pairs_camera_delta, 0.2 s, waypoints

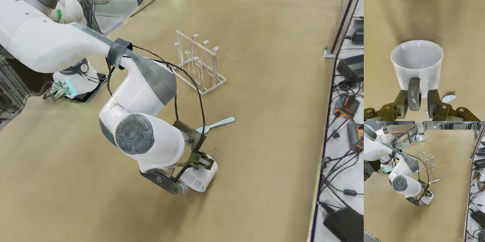R 52 107 758, 37 24 90, -82 -36 44, 28. Camera 750, -12 -65 -75

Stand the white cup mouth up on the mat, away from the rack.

position x=-1 y=-4 z=-4 rotation rx=+0.5 ry=+0.2 rz=-0.9 grip=+1
